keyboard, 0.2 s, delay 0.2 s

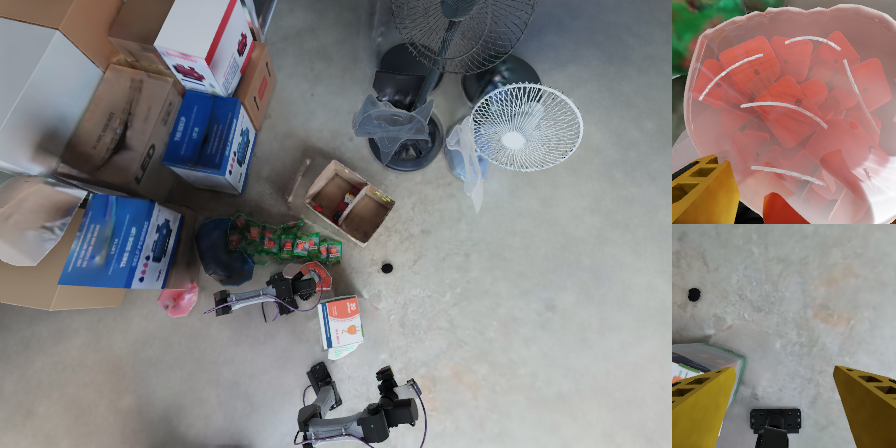R 220 1145 -320, 43 88 21, 45 0 -89, 93. L -135 1415 42, 29 94 15, 60 -6 -80, 74. Camera 1452, 0 97 23, 100 0 0

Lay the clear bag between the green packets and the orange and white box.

L> w1 x40
